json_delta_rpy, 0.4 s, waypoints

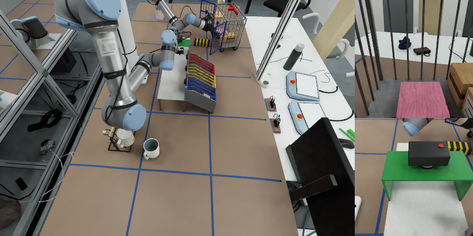R 337 -79 247, 1 64 -77, 100 -1 1, 81. L 699 484 88, 86 21 -47, 24 -97 0, 71. Camera 436 -1135 1007, -4 57 -82, 100 7 0

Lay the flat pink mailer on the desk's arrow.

{"right": {"position": {"x": 0.2, "y": 0.0, "z": 0.2}, "grip": 0.92}, "left": {"position": {"x": -110.5, "y": -50.2, "z": 99.7}, "rotation": {"roll": -9.6, "pitch": 8.5, "yaw": 7.3}, "grip": 0.35}}
